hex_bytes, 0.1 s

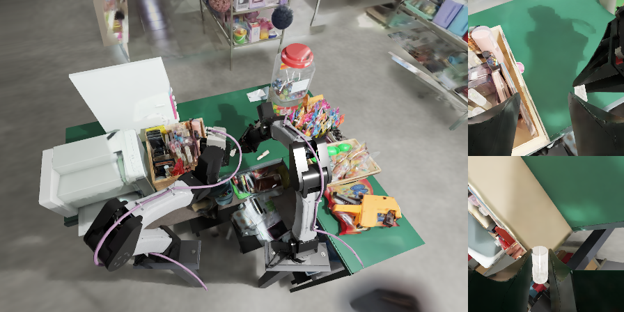R 21 831 564, -65 74 17, 63 65 -42, 16. L -48 745 512, 11 24 96, 99 4 -12, 51. Camera 937, 2 84 54, 100 -2 0

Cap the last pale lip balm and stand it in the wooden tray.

8048037FF80080980BFFF8158B67F77978E095C664
